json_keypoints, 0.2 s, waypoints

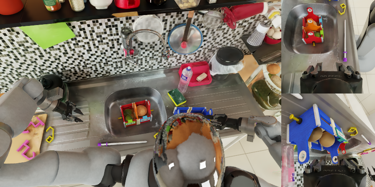R 343 -202 243, 29 82 -49, -88 43 21, 31. L 247 424 303, 12 -42 -90, -96 -27 0, 39. Camera -108 80 1127, 54 7 -84, 12 -99 0
{"right": {"points": [307.7, -300.8, 302.2, 365.0, -213.3, 238.1, 320.4, -191.2, 248.5]}, "left": {"points": [232.0, 474.4, 411.2, 218.4, 415.9, 303.2, 275.0, 431.9, 303.4]}}

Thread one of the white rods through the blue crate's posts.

{"right": {"points": [279.5, -329.4, 308.3, 352.8, -283.0, 221.7, 328.7, -242.1, 237.7]}, "left": {"points": [230.7, 480.4, 411.1, 217.8, 423.3, 302.3, 273.9, 440.4, 302.5]}}
